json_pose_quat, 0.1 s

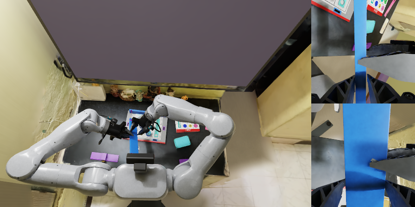R 266 58 272, -35 61 -71, 13 78 61, 47. L 235 71 287, -12 -79 -60, 36 -60 71, 15. Camera -88 -43 1285, 48 -2 -88, 1 -100 2
{"right": {"position": [0.266, 0.058, 0.272], "rotation": [0.190, -0.003, -0.924, -0.331], "gripper": 0.047}, "left": {"position": [0.235, 0.071, 0.287], "rotation": [0.424, 0.885, 0.138, -0.136], "gripper": 0.015}}

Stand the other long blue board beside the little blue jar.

{"right": {"gripper": 0.036}, "left": {"position": [0.234, 0.071, 0.287], "rotation": [0.423, 0.885, 0.135, -0.138], "gripper": 0.000}}
